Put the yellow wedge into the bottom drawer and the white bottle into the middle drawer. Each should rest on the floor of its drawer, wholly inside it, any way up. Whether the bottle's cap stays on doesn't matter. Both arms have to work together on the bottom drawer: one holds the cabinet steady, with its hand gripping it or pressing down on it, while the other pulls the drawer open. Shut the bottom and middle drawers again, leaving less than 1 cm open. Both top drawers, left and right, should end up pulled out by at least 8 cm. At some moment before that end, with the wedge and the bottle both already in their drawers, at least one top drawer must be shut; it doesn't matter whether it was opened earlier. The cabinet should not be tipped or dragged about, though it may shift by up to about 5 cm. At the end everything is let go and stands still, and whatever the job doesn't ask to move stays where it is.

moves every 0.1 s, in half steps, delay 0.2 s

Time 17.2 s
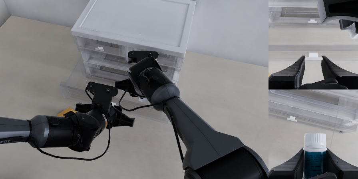C556 R509648349504591541600499493036 L483647336520574565595500470029

R502520499498500501513
R504518499
R504514499
R502508499
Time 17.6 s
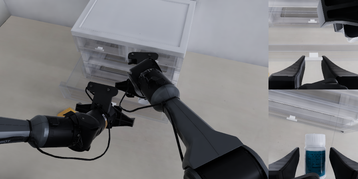C556 R510650349504591541600499493054 L483647336520574565595500470029

hold
R501480498504500501500
R503460495510500499500
R508432491518500499500
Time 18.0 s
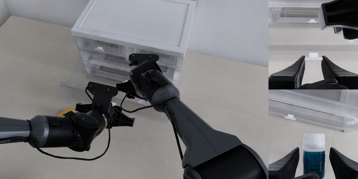C556 R510650349504591540600499492054 L483647336520574565595500470029

R512406490527500498500
R512406490527500498500
R529426477525506499500
R547448461522510498500
